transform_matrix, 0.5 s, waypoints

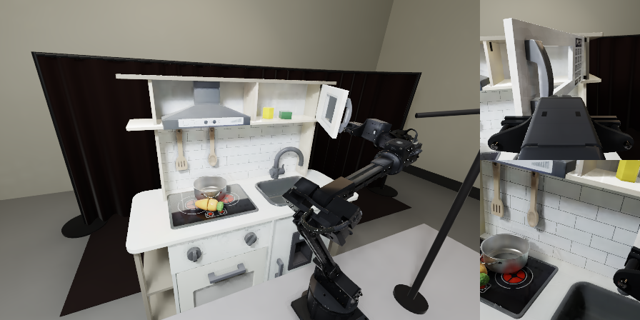R 170 -163 285, 98 -16 9, -16 -99 -5, 0. Camera -197 337 396, 84 -40 -37, -42 -91 3
matrix: -0.093 -0.159 0.983 0.170 -0.034 -0.986 -0.162 -0.163 0.995 -0.049 0.086 0.285; gripper: 0.000

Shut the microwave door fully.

matrix: 0.025 -0.004 1.000 0.214 -0.023 -1.000 -0.003 -0.103 0.999 -0.023 -0.025 0.297
